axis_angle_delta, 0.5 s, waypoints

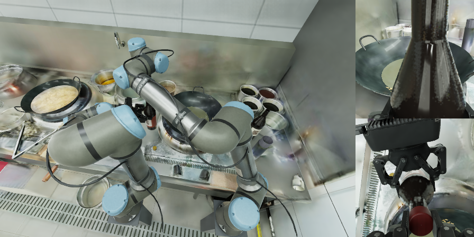R 504 229 423, 0 0 -100, 99 14 0, 30. L 504 226 284, 29 -89 -34, -95 -31 0, 75. Camera -109 11 1011, 63 4 -77, 9 -100 2

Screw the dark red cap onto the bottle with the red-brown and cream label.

right position: 0.0 0.0 -1.0; rotation: -0.03 0.00 -1.00 10.5; gripper: 0.0
left position: -0.1 0.0 0.0; rotation: -0.80 -0.60 -0.09 0.4; gripper: 3.6
